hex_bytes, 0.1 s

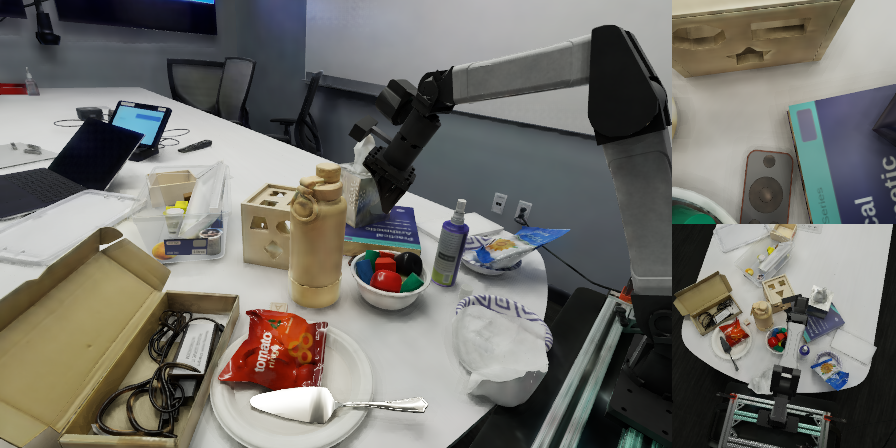R 126 285 675, -42 89 19, 33 -4 94, 0. Camera 429, 3 44 90, 100 -7 0

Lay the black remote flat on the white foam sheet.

80380682380E7F97EDFFF
